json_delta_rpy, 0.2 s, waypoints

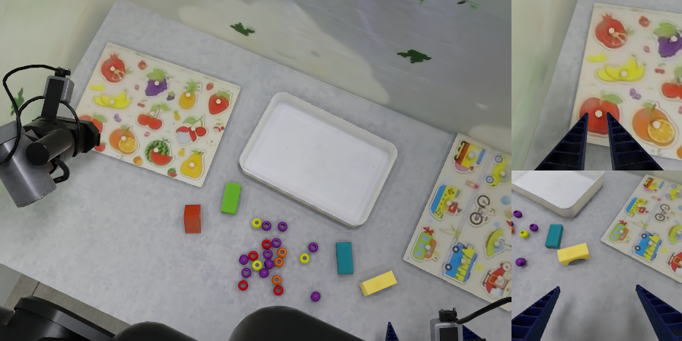R 255 -217 82, 61 36 -71, 51 -86 0, 103. L 345 505 32, 55 15 -82, 26 -96 0, 26. Camera 124 33 1119, 24 11 -96, 41 -91 0

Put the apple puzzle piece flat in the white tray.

{"left": {"position": {"x": 1.2, "y": -0.8, "z": -3.5}, "rotation": {"roll": -0.2, "pitch": -0.1, "yaw": 0.1}}}
